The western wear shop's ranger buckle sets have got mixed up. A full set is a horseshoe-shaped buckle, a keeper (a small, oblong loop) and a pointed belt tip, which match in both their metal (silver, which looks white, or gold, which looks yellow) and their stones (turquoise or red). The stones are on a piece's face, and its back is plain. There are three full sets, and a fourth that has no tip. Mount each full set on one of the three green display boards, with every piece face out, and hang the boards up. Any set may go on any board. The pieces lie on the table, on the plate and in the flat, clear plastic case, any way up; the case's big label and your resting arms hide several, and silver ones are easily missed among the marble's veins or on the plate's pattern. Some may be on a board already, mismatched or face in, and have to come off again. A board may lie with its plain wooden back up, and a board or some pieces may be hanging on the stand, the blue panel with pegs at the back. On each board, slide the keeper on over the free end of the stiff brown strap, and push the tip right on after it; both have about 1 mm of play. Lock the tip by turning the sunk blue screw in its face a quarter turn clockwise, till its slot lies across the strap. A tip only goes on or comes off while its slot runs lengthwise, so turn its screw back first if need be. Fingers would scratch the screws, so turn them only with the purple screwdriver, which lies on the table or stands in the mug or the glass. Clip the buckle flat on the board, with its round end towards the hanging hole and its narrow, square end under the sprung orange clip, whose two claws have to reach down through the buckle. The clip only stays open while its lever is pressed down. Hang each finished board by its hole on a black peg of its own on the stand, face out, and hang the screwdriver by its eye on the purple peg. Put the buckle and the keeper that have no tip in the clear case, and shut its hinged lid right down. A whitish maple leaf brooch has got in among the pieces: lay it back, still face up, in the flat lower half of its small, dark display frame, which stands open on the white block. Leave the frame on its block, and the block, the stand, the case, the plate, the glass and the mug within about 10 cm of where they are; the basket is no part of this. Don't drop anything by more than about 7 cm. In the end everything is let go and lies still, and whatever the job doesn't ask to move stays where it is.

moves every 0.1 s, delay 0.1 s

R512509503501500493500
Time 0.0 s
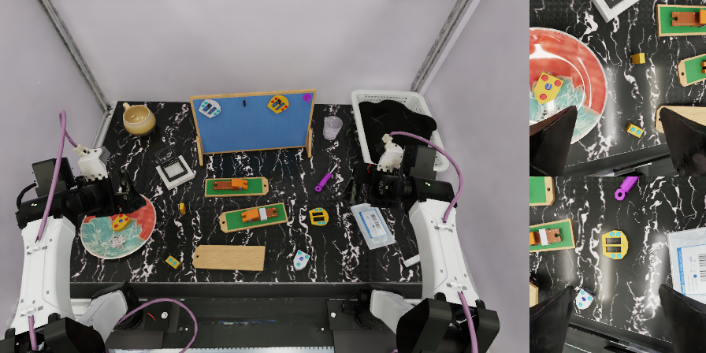C557 R566679351467575557594533510084 L418679346526572564595470495084

R524518505503500486500
R542537501502497475500
R558550499503495466500
R562552494502491463500
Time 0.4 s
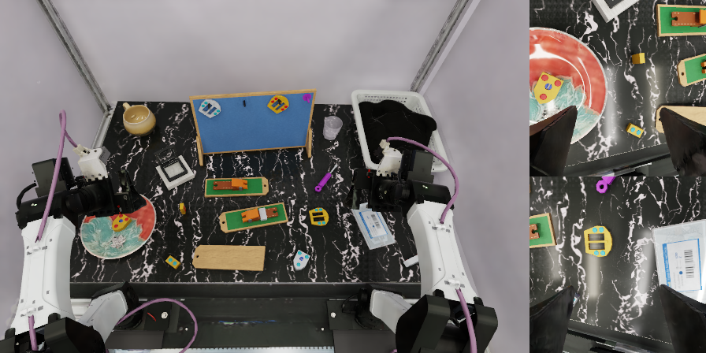C557 R572687349476580555597522510084 L418679346526572564595470495084

R561549492501488462500
R546538496502488470500
R534532501503489477500
R520524503503491486500
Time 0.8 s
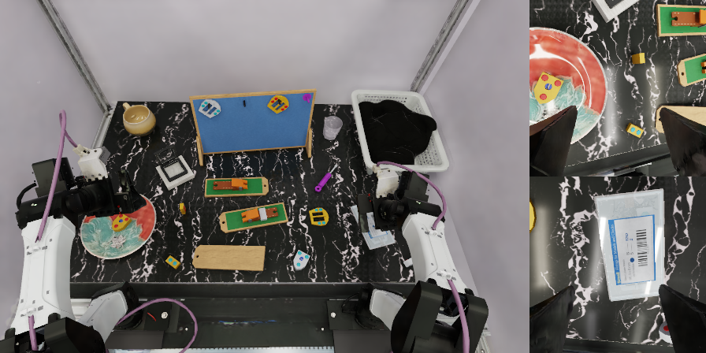C557 R586705343495587549598495519084 L418679346526572564595470495084

R512520503502494492500
R508511505503497495500
R506504507503498497500
R506499508504499497500
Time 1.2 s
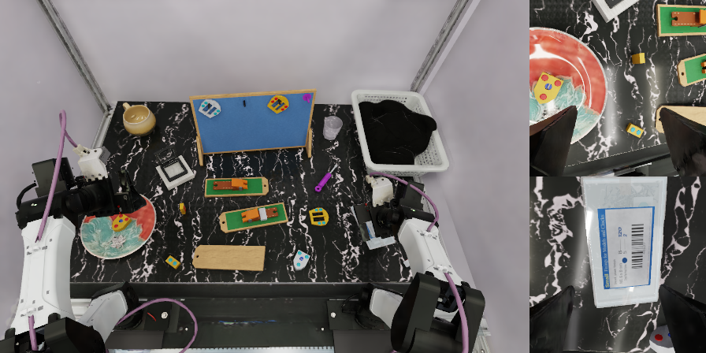C557 R588711341498588548596489524084 L418679346526572564595470495084

R505498507503499498500
R505498506503500498500
R504498505
R504499504
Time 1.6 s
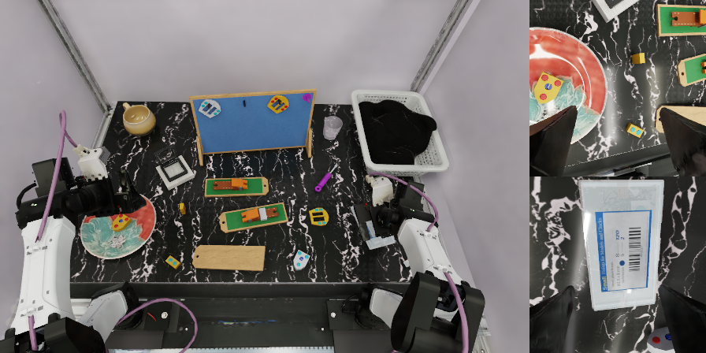C557 R589711342499587549596487525084 L418679346526572564595470495084

R502499503
R501500501
hold
hold
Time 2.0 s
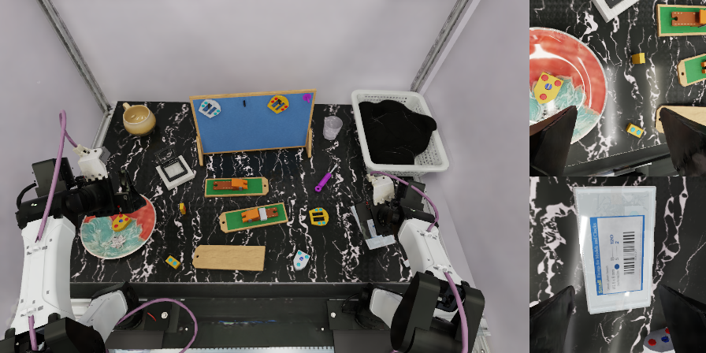C557 R590711344500586551596486524084 L418679346526572564595470495084

hold
R500502502
R501504505501499500500
R501508506
R502511506
R501512504
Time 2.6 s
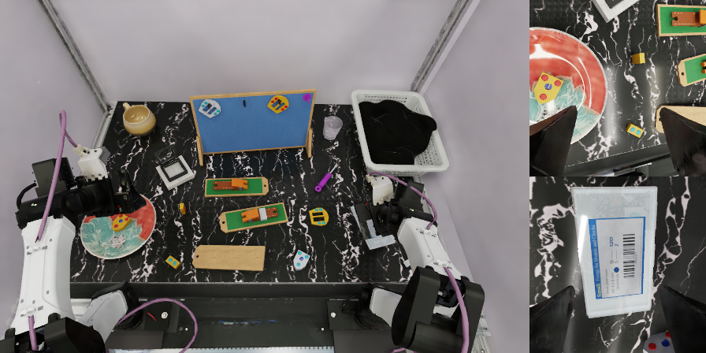C557 R590713344500586550596486525084 L418679346526572564595470495084

R500512502501499501500
R501508502501499502500
R502504503500498504500
R502501504500498506500
